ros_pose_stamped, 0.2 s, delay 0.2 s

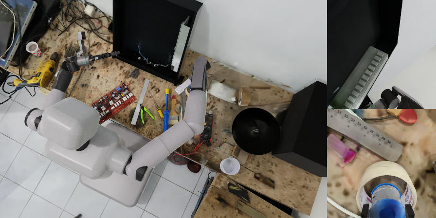R 547 -283 85, 0 0 -100, 50 87 0, 46. L 474 164 254, 48 -83 29, -58 -5 82, 63. Camera 18 -335 1482, 23 11 -97, 42 -91 0
right_pose: {position: {x: 0.5471, y: -0.2828, z: 0.0847}, orientation: {x: 0.259, y: 0.966, z: -0.001, w: 0.002}}
right_gripper: {position: 0.0460}
left_pose: {position: {x: 0.4737, y: 0.1640, z: 0.2539}, orientation: {x: 0.595, y: -0.006, z: 0.411, w: 0.691}}
left_gripper: {position: 0.0627}

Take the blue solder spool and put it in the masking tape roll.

right_pose: {position: {x: 0.5458, y: -0.2825, z: 0.0734}, orientation: {x: 0.259, y: 0.966, z: -0.001, w: 0.000}}
right_gripper: {position: 0.0324}
left_pose: {position: {x: 0.4737, y: 0.1640, z: 0.2541}, orientation: {x: 0.596, y: -0.006, z: 0.411, w: 0.690}}
left_gripper: {position: 0.0640}
